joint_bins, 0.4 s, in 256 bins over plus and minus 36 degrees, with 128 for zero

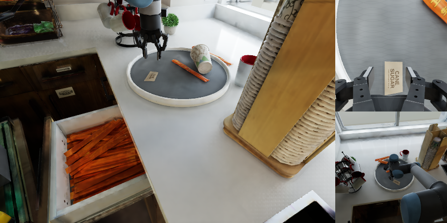R joints -189 -61 92 -121 -90 -46, 655 30 99, 0 0 -100, 61 -80 0, 46. Camera 284 -514 405, 47 55 -69, 77 -63 2

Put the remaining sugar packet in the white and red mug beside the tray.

128 132 130 122 128 129 139
